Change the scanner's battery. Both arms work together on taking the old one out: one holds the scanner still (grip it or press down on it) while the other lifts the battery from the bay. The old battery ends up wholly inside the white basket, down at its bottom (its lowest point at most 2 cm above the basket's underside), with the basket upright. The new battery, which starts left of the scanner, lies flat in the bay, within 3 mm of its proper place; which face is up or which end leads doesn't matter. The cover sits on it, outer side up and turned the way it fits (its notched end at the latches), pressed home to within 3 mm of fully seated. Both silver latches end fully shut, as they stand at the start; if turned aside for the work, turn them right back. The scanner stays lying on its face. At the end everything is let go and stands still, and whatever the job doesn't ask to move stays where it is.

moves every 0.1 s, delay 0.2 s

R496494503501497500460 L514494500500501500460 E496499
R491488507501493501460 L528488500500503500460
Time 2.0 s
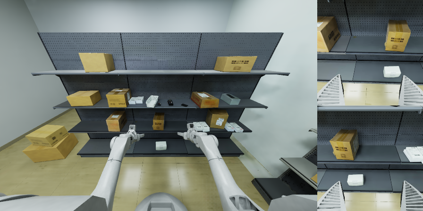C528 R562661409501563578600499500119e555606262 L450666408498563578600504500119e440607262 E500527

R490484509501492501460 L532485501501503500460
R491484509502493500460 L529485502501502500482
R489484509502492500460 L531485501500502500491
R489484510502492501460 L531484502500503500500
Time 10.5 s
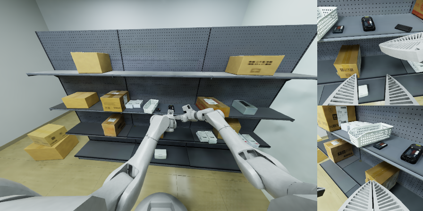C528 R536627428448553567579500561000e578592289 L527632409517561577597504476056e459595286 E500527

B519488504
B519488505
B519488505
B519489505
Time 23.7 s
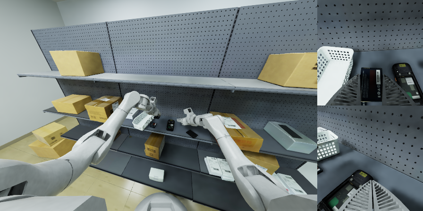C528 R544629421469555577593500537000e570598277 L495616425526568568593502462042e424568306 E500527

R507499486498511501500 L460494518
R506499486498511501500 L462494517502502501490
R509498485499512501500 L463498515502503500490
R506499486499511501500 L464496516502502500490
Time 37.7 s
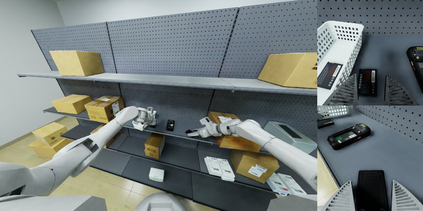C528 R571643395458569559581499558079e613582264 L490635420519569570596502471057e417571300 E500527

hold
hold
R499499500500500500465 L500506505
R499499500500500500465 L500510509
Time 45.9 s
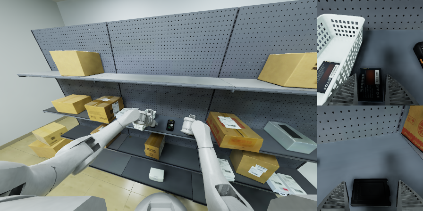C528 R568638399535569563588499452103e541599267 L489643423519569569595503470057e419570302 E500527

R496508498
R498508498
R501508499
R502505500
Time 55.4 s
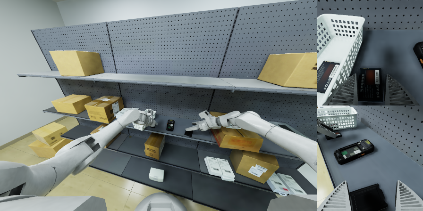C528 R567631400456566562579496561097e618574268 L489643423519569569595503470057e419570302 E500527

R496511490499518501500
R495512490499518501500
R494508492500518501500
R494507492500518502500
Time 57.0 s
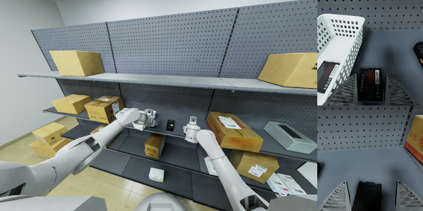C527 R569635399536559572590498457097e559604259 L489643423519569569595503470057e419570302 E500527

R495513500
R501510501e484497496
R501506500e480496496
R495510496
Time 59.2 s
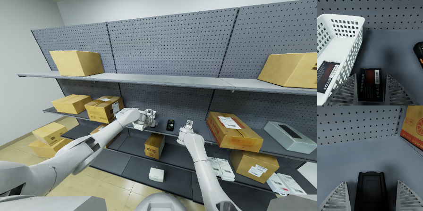C527 R567643399540559570587499451079e540601256 L489643423519569569595503470043e419570302 E500527

R501500499500500500488 L500500500500500500492
R500500500500500500489 L500500501500500500492
R500500500500500500489
hold
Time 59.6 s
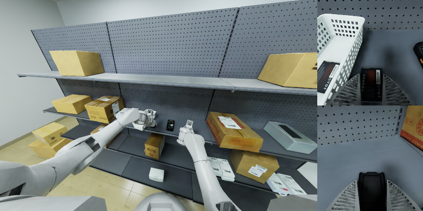C527 R567643399540559570587499451056e540601256 L489643423519569569595503470043e419570302 E500527

R500495500 L507487499
R500491500 L515474499500500499490
R499490501 L519470500
R498492502500495501490 L525476499502500497490
R498493502500490501490e509504497 L532480498502499496490
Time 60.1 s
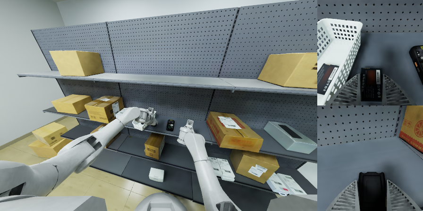C527 R568641399541559570587499450056e540601256 L492637423519570569596503471043e421570303 E500527

R499495500500490500490e510504496 L532485496501499496490
R500497498499491500490 L534490496501499496490
R501497499499489500490 L537493496502498495490
R499497499500490500490 L534495496501499495490e522513498
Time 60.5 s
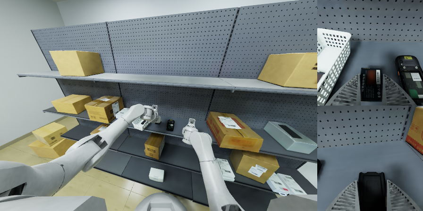C527 R568638399531559574592500462056e544603255 L503631422521567571596499472043e426572304 E500527

R500497498500490500490 L533500496501499496490e524513497
R500497498500490500490 L535504495501499496490
R502497499500491500490 L533505495501499497490
R499499499499494500490 L518502498
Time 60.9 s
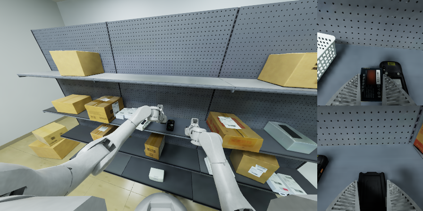C527 R568636399519559578597500476056e553605254 L519630420524564573596493474043e434576304 E500527

R499500499499495500490 L514504499501499499490
R498499500500495501490e520501499 L513506500
R500498500500495500490e522501498 L514507498
R503498500500496499490 L511505499500500499490e511506496
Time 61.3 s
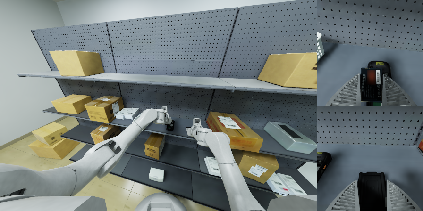C527 R568636398514560579599500483056e559605254 L524632420524563574597492475043e439578303 E500527

R500499500500497500490 L509504500e510506496
R498500499500497501490 L509505497
R498501499 L507504498
R498501499500498500490 L506503500501500499490
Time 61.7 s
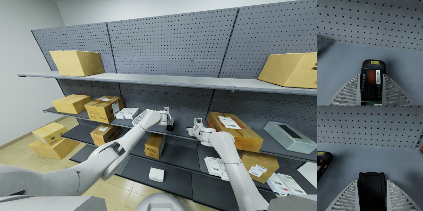C527 R569635398511559580599499487056e565605254 L528633420524563574597491475043e442579303 E500527

R497500499e513500498 L506502500
R497500499500497501490e515499498 L506502499
L506502499
L503501500
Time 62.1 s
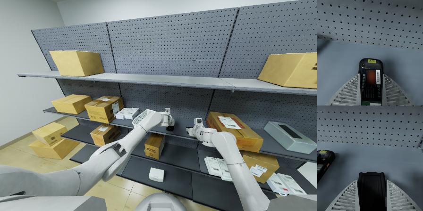C527 R569635398508559580599500490056e568605254 L530635419525563574596491475043e444580302 E500527

hold
hold
hold
R498500500
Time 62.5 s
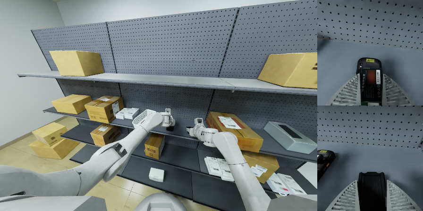C527 R570635398509559580599499490056e569605254 L530635419525563574596491475043e444580302 E500527

hold
hold
hold
hold
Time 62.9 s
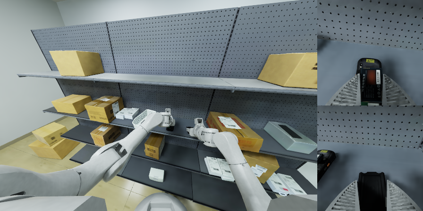C527 R569635398508559580600500490056e569605254 L530635419525563574596491475043e444580302 E500527

L499505499499500500490
L499508499498501500490
L498508499
L498506500
L500505500
L500503500
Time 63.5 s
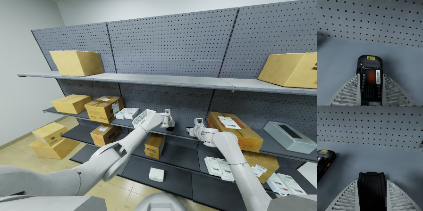C527 R569635398508560580600500490056e569605254 L530638419526564573596490475043e444580302 E500527

L498501498
L498501497
L498501498497500501490
L497501500494500502490
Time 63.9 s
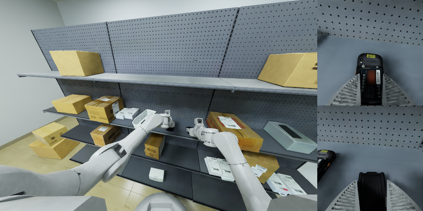C527 R569635398508560580600500490056e569605254 L530639418526564573596490474043e444579303 E500527

L497500501494500501490
L498499502496500501490
L499498502
L499497501
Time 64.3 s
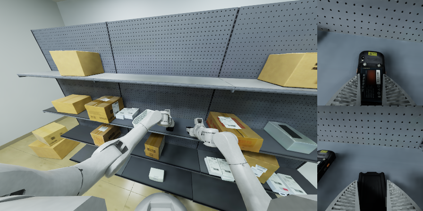C527 R569635398508560580600500490056e569605254 L529640418524569568596491475043e445577305 E500527

L499498500e503502498
hold
L502500499
hold
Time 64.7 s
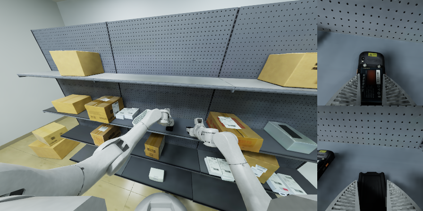C527 R569635398508560580600500490056e569605254 L528639418524569568596490476043e446577305 E500527

hold
hold
hold
L498499501501499500490
L498499501503499499490
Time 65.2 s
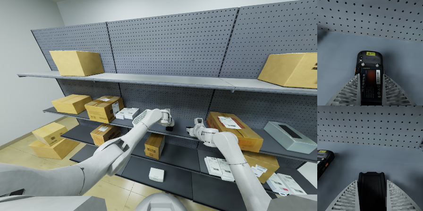C527 R569635398508560580600500490056e569605254 L529639418524569568596490475043e446578304 E500527

L497500501
L496502499500500500490
L497501500499500501490
L499501500499500502490
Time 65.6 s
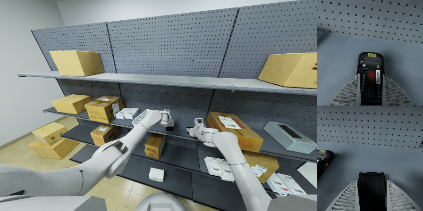C527 R569635398508560580600500490056e569605254 L528639419524568569597490476043e445578304 E500527

L500501501499500503490
L500501500500500504490
L501501500501500506490
L500502500501500507490
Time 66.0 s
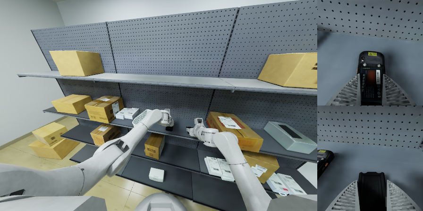C527 R569635398508560580600500490056e569605254 L528639418522569569597493475043e447577305 E500527

L501501501501500506490e514500500
L500501501501499505490e513500499
L504504497
L502504498
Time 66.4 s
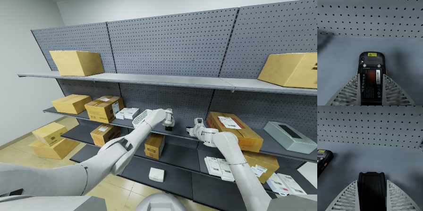C527 R569635398508560580600500490056e569605254 L528639419516570570597502476043e450576305 E500527

hold
hold
hold
hold
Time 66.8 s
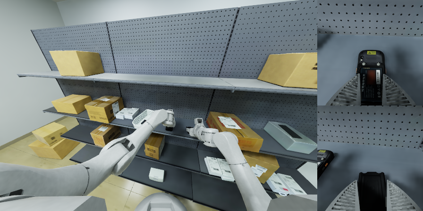C527 R569635398508560580600500490056e569605254 L528640418515570570597502476043e452576305 E500527

hold
hold
L499500500500500501518
L499500500500500501518
L500500500500500500513
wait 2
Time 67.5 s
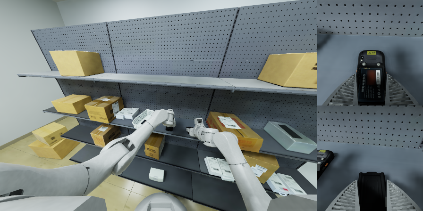C527 R569635398508560580600500490056e569605254 L528640419515570570597503476059e452576305 E500527

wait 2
L500494500
L500488500
R488495506501501499490 L490482500501502499500
R475490512501503498490 L481478499501503499500
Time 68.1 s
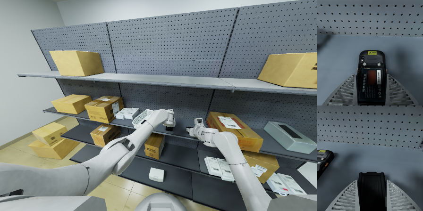C527 R569635398508560580600500490056e568605254 L527639419514570570597504476059e451576305 E500527

R472487514501503498490 L477483498500503500500
R472489516501503498490e480497516 L474490496500503500500
R470491517502503497490e479496516 L468494496501503499500e474510489
R471491516502503498490 L470497496e474509489
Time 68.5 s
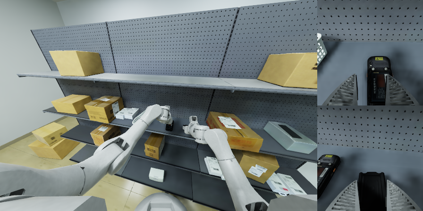C527 R558632403514558580599496486056e559604259 L517630418518569570596503472059e442578304 E500527

R472493516502503498490 L469499495501502500500
R468494518502503498490 L467498496501503499500
R471495516502503498490 L469500496500503499500
R471496516502504498490 L469501496500503500500
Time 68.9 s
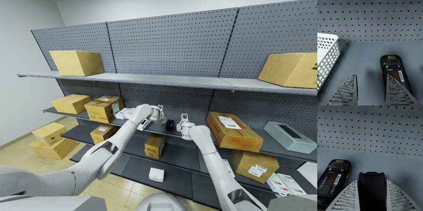C527 R546631409519556580598493482056e550602264 L505629418521567571595503469059e431579300 E500527

R471499516502504498490e466488509 L469500496501503500500
R471499516502503498490e468488508 L470500496501503500500e465489492
R477499509 L482501497e474488496
R484500508 L483498500
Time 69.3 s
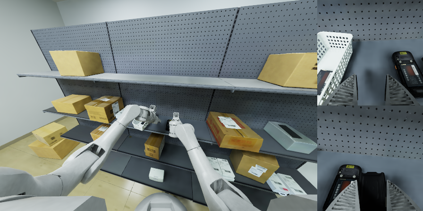C527 R536632414525554580597490477055e542599268 L495629416524567571594503465059e421578297 E500527

R487502508 L486496500501501499500
R487502507501501499490 L487498499
R490500506e487494502 L489500499e484490496
R490499506e488494501 L492499499500501499500e485490498
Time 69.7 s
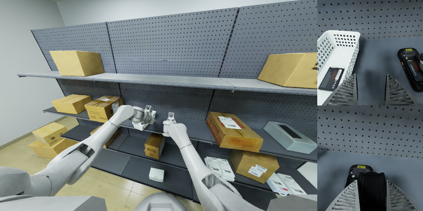C527 R531633417526554580597490476055e537596270 L488629416525566571593504464059e414574295 E500527

R491500505 L490496502
R494499504 L494496501
R495499504 L496497500
R495499504 L498498500501501499500
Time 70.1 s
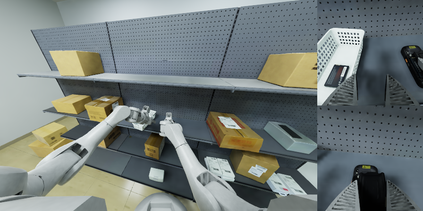C527 R528634418526554580596490476055e534595271 L484629415525566571593504463059e409572294 E500527

R495498504501501499490 L497499499e491493498
R495498503 L496499499e491492499
R496497502 L497497501
R498497502 L499497502
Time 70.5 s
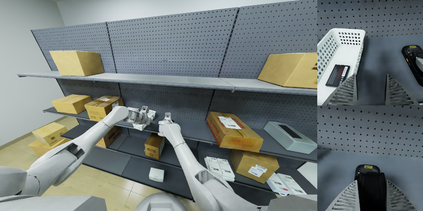C527 R526635419527554580596489475055e533594272 L482629415526566571593504463059e407571293 E500527

R499497502 L502498500
R499496501 L502498500
R499496501 L503498500
R499496501 L503498500
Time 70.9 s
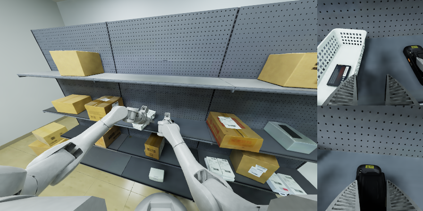C527 R526635419527554580596489475055e532593272 L482629415526566571593504463059e406570293 E500527

R500497501 L502499500
R500498501
hold
hold
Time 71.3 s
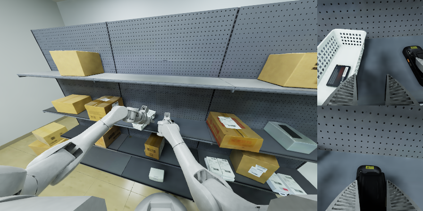C527 R526635419527553580596489475055e532593272 L482628415526565571593503463059e406570293 E500527

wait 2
R500502501501500500490
R500504502502500499490
R500508501
R501510499
R499508497
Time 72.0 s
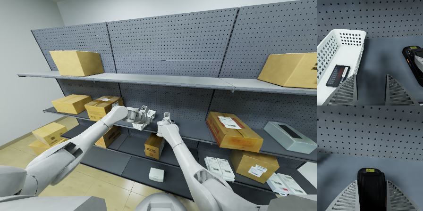C527 R526634420528551581596489474055e532594272 L482628415526565571593503463059e406570293 E500527

R497506495
R497506495499499501490
R497505495
R499506496498500503490
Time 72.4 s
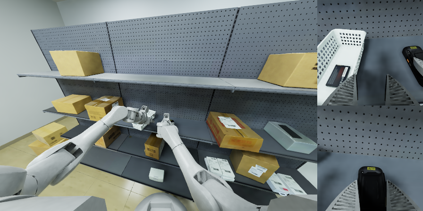C527 R525635420527551582596489475055e532594271 L482628415526565571593503463059e406570293 E500527

R499509497496500505490
R499510497496499506490
R498508498496499506490
R500508498496500506490
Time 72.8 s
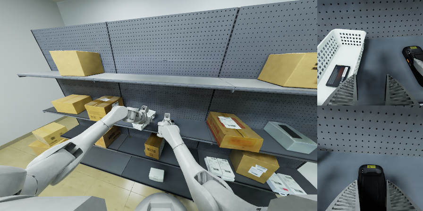C527 R525636420524554581597494475055e532594271 L482628415526565571593503463059e406570293 E500527

R499508498497500505490
R498507498498499503490
R498507498
R499507498
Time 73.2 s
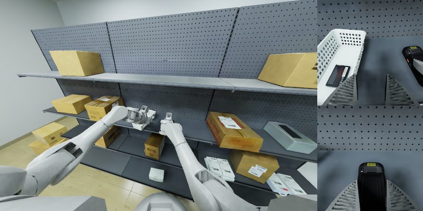C527 R525637420521557579597499475055e532593272 L482628415526565571593503463059e406570293 E500527

R499507498e505502501
R499507497
R499505498
R499504498
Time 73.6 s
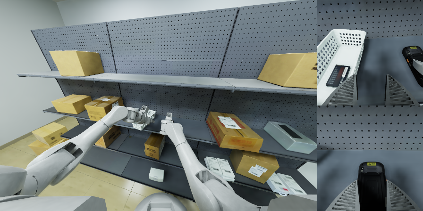C527 R525638419521558579597499476055e533594272 L482628415526565571593503463059e406570293 E500527

R499504498
R500503499
R500502499
hold
hold
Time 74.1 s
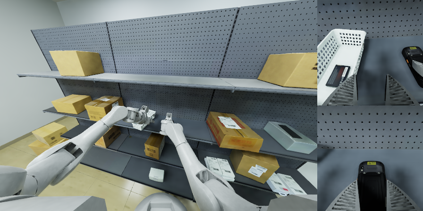C527 R525638419520558579597499476055e533594272 L482628415526565571593503463059e406570293 E500527

hold
R500501500500500500521 L500496497
R500501500500500500521 L499492494
R500496500500500500515 L498492493
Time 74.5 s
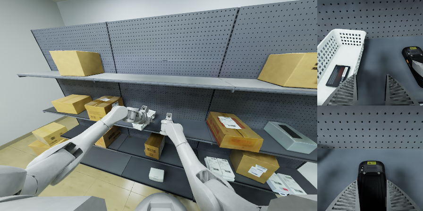C527 R525638419520558579597499476066e533594272 L483627415527565571593503463059e406570293 E500527

R500490500 L497495492
R499482498 L497495492
R497479496 L497496493e493493499
R497480496 L498497494e493492500
